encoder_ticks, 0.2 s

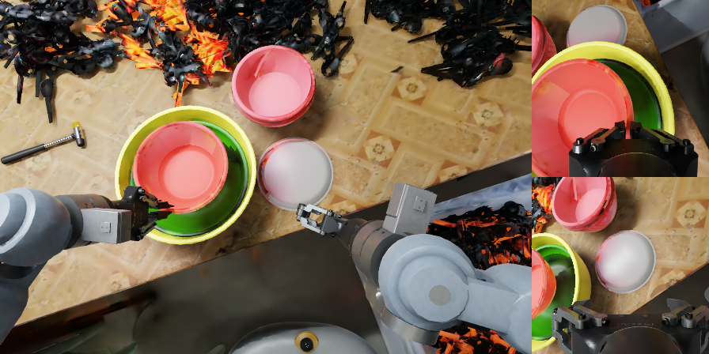R joints 12 44 -56 120 147 5 66, 438 -28 181, 38 29 -88, -21 -90 -38, 102. L joints 24 -21 13 -106 1 21 66, 456 265 139, 24 -31 -92, -96 5 -27, 7. Camera 328 25 865, 25 7 -96, 1 -100 -7
2187,2554,1411,3417,3721,2102,2804,102,2322,1805,2200,845,2054,2288,2796,7

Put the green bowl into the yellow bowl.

2187,2554,1411,3417,3721,2102,2804,103,2349,1790,2217,868,2069,2271,2760,0
